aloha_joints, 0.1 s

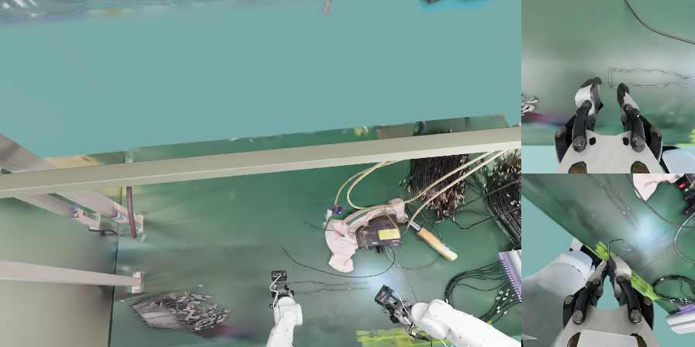R joints -94 80 120 -129 79 0 34, 284 -68 336, 11 25 -96, 60 -79 -14, 2. L joints 68 -36 -62 -108 35 25 -65, 436 321 129, 42 -4 -90, -8 -100 0, 26. Camera 427 423 1628, 37 -6 -93, -17 -99 0
[1.182, -0.625, -1.085, -1.880, 0.603, 0.436, -1.140, 0.21, -1.644, 1.405, 2.098, -2.246, 1.377, 0.006, 0.598, 0.01]

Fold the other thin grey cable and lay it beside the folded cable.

[1.182, -0.625, -1.085, -1.880, 0.603, 0.436, -1.140, 0.22, -1.736, 1.480, 2.156, -2.232, 1.458, 0.061, 0.498, 0.00]
